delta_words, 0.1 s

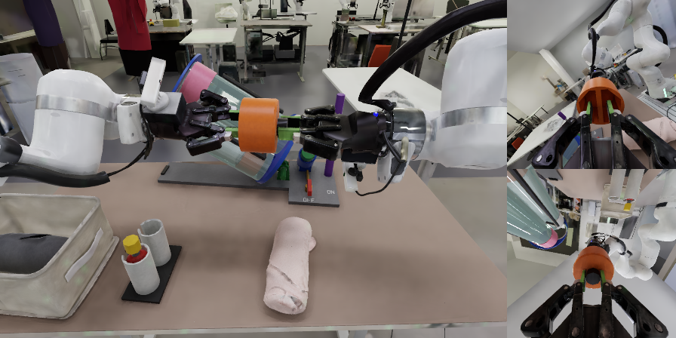R 54 229 463, -99 0 15, -15 15 -98, 33. L -25 226 475, 99 1 -14, -13 47 -87, 34. Camera 568, -1 57 82, 100 2 0

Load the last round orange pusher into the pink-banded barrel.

R right 0 tipaway 0 close 32 L right 7 tipaway 0 open 1
